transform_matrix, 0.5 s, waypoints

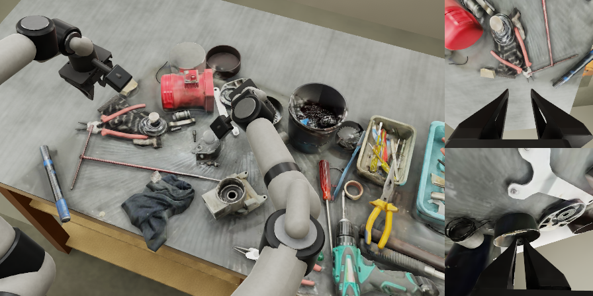R 642 -52 48, 50 -13 -86, 56 80 21, 11. L 505 304 137, -1 0 -100, -98 18 1, 41. Camera 4 -191 947, 48 18 -86, 35 -94 0
right matrix: -0.660 0.561 0.499 0.642 0.583 0.802 -0.130 -0.052 -0.473 0.205 -0.857 0.048; gripper: 0.011
left matrix: -0.178 -0.984 -0.006 0.505 -0.984 0.178 -0.001 0.304 0.002 0.006 -1.000 0.137; gripper: 0.041

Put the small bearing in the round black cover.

right matrix: -0.660 0.557 0.504 0.651 0.582 0.803 -0.127 -0.052 -0.476 0.209 -0.854 0.041; gripper: 0.023
left matrix: -0.182 -0.983 -0.009 0.505 -0.983 0.182 -0.004 0.304 0.006 0.008 -1.000 0.137; gripper: 0.042
